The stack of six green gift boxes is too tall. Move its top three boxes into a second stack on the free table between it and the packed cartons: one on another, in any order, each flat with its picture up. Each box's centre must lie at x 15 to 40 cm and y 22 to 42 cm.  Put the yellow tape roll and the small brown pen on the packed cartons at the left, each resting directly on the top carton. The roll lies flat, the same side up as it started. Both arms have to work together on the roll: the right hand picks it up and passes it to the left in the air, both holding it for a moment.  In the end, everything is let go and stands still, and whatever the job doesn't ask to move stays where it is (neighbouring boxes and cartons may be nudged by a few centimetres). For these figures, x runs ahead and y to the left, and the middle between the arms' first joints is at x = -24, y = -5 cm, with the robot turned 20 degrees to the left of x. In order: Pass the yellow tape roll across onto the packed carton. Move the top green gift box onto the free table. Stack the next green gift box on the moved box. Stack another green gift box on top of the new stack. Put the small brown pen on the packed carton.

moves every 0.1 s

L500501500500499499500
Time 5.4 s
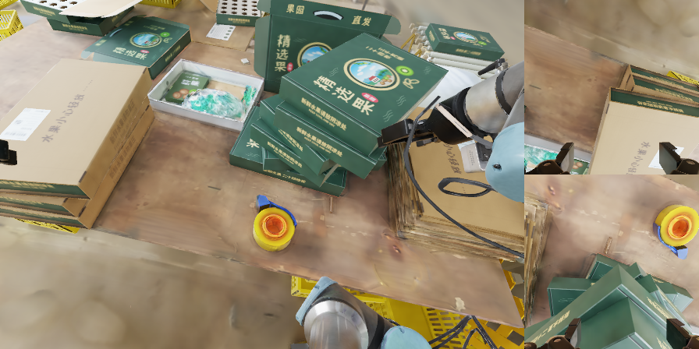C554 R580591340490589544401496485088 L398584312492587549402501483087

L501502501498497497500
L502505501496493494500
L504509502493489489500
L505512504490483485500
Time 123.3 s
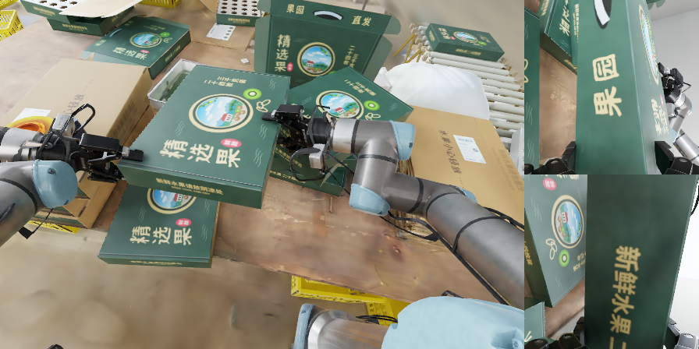C554 R511611368416535541464407506076 L445612332592536513537407494080

R474501493500495500490 L482497484501496500490
R475501493500495500490 L482497484502496500490
R475501493500495500490 L482498484502496500490
R475502493500495500490 L483499485502497500490
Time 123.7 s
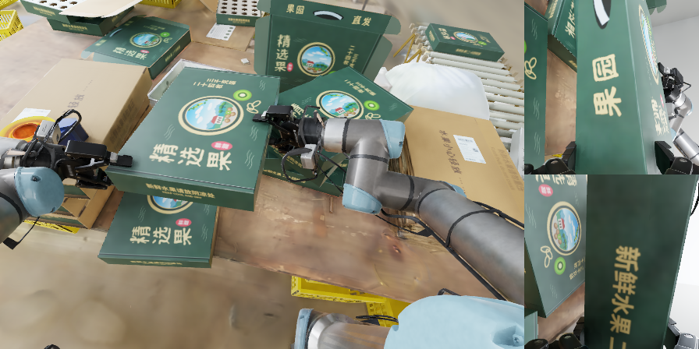C554 R505611366414535538464407504076 L441612328592537516538408495080

R475503493501496500490 L483500485501497500490
R475503493501496500490 L483500485501497500490
R475504493501496500490 L483500485501497500490
R474504493500496499490 L482500485501496500490
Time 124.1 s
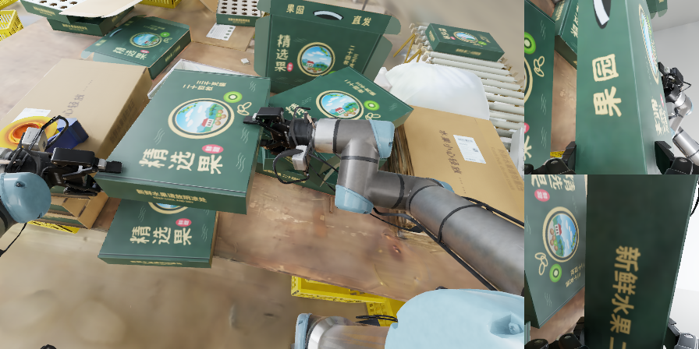C554 R499612365413535536464407503076 L436613325591537519538408496080

R474504493500496499490 L482501485501496500490
R475504493500496499490 L482501486501496500490
R475505493501496500490 L483502486502497500490
R476507493501496500490 L483504487502497500490
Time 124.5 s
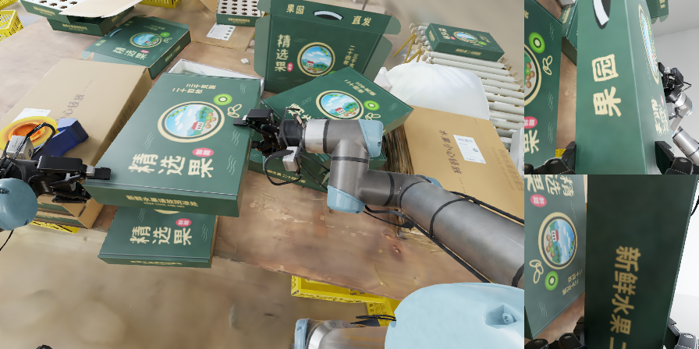C554 R493613363412535533464407502076 L432614321590537522538408497080

R476508493501497500490 L483505487502497500490
R476509493501497500490 L483506487501497500490
R477509493500497500490 L483506487
R477510493500497500490 L483507488501498500490
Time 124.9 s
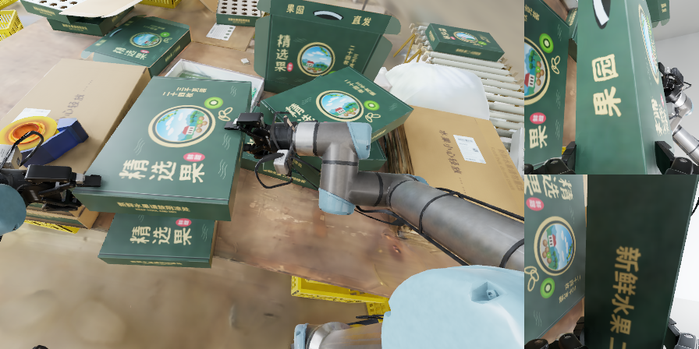C554 R488615362411535531464407501076 L427616318590537524538408498080

R477510493500497500490 L483507488501498500490
R477510493500497500490 L484507488501498500490
R479512493 L485509489
R481514493 L486512490
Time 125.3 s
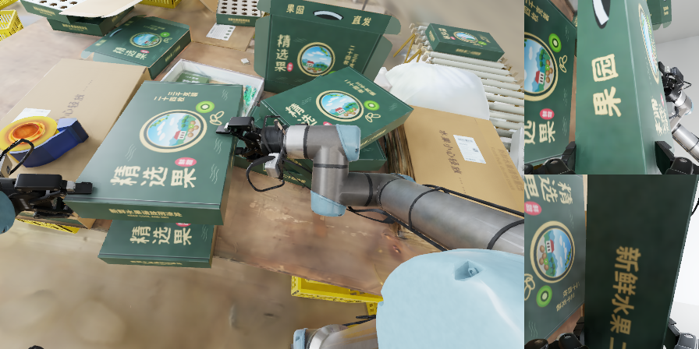C554 R483618360411535529464407500076 L423618315589537525538408499080

R482517493 L487514492502499500490
R483519493 L487516493
R484520493 L487517493
R484520492500499500490 L487517493
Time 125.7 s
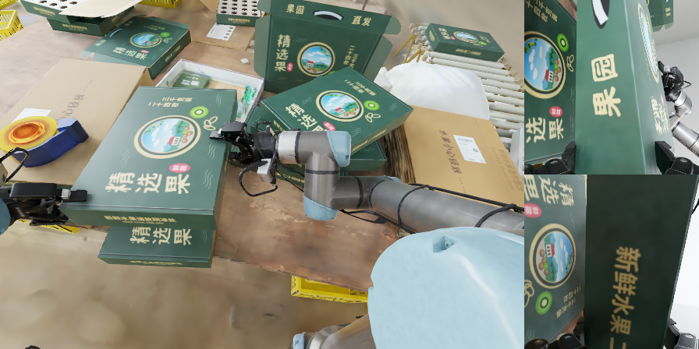C554 R479621359411535528464407500076 L420622313589537526538408499080

R484521492 L487517493
R485520492 L488517493501499500490
R486521493 L489518494
R488522494 L490519495
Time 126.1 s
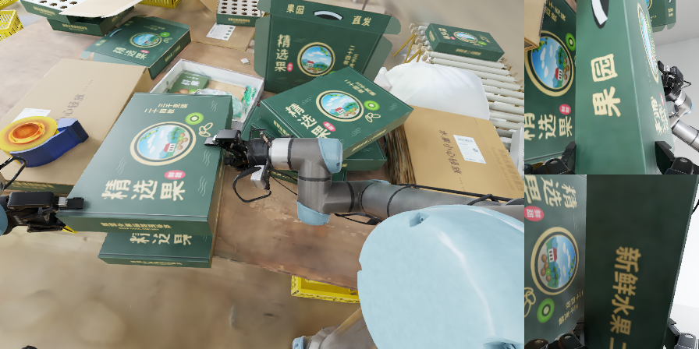C554 R476626358410535528464407500076 L417627312589537527538408499080

R489523494 L491520496
R490523494 L491521497
R490524494 L491521497
R490524494 L492521497
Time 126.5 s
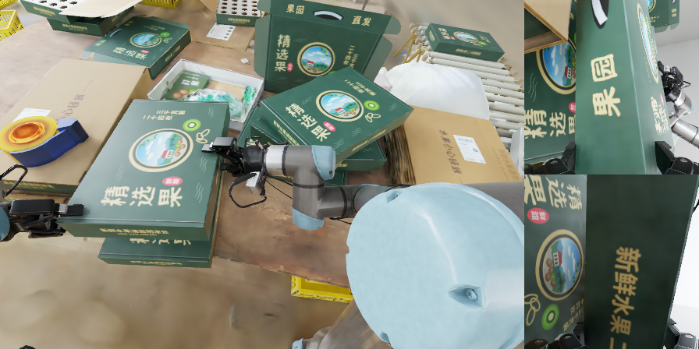C554 R473632357410535528464407500076 L415632310589537527538408499080

R490524494 L492521497
R490523495 L492521497
R492524495 L493522498
R493524496 L495522499
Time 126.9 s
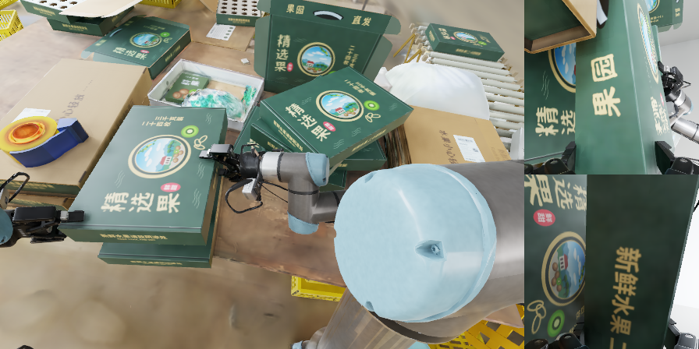C554 R471637356410535528464407500076 L413638310589537527538408499080

R494525497 L496523500
R495525497 L497523500
R496526497 L498523501
R496526497 L498523501
